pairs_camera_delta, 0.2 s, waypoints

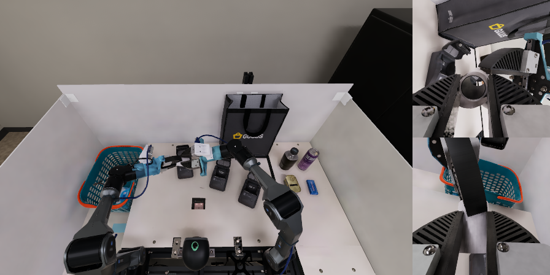R -100 99 771, -90 25 35, -8 -90 43, 23. L -127 106 775, 82 -16 55, 41 -50 -76, 26. Camera 1063, 0 -64 -76

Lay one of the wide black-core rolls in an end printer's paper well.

R: position x=+0 y=+3 z=+5 rotation rx=+0.5 ry=+0.8 rz=-0.7 grip=-23 | L: grip=+26
